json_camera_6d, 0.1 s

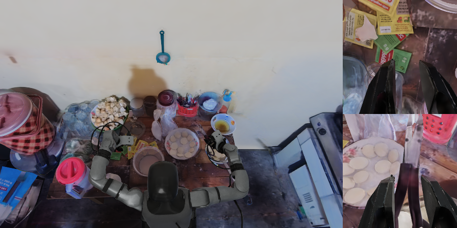R 208 140 1155, -58 -29 76, 76 -53 38, 29. L -277 189 1117, 11 47 88, 10 87 -48, 26. Camera 1190, 1 -55 -83
{"right": {"position": [0.208, 0.140, 1.155], "rotation": [-0.289, -0.797, -0.531, 0.761, -0.527, 0.378], "gripper": 0.029}, "left": {"position": [-0.277, 0.189, 1.117], "rotation": [0.988, -0.144, -0.051, 0.102, 0.871, -0.481], "gripper": 0.026}}

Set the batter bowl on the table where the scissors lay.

{"right": {"position": [0.212, 0.133, 1.151], "rotation": [-0.290, -0.788, -0.543, 0.766, -0.531, 0.363], "gripper": 0.000}, "left": {"position": [-0.256, 0.194, 1.125], "rotation": [0.939, -0.327, -0.109, 0.223, 0.815, -0.535], "gripper": 0.038}}
